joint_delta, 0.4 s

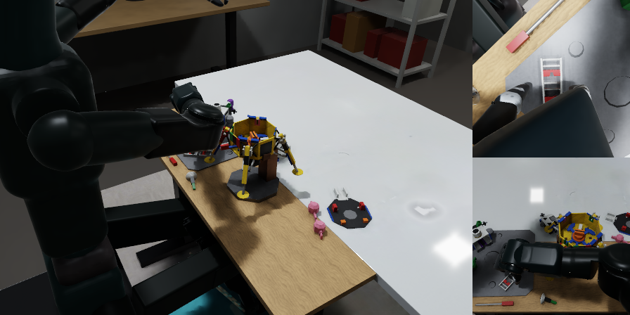R joints -76 7 77 31 -36 8 51, 401 172 38, -10 7 -99, 66 75 -1, 53, tips -26 42 215, -20 110 209, -28 67 143, -46 80 131, -69 90 130. L joints -92 57 -43 8 -12 0 -50, 481 112 482, 4 -64 -76, 84 -39 38, 2, tips 10 83 215, 3 108 212, 16 74 153, 34 84 140, 58 94 142. Camera -34 -789 747, 42 69 -58, 85 -52 -1

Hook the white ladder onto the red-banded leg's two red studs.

R502499492501499493491507t500500500i500499500m500500500 L500500500500500500500499t500500500i500500500
